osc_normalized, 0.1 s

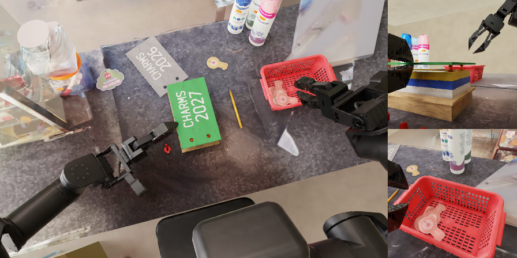R 412 -319 144, 61 20 -77, -73 -25 -64, 23. L 414 51 83, 34 -94 0, 1 0 -100, 4. Camera 166 54 931, 25 -6 -97, -25 -97 0

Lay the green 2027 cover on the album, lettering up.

[0.000, 0.000, 0.000, 0.000, 0.000, 0.000, 0.49, 0.002, 0.002, -0.017, 0.000, 0.000, 0.000, 1.00]
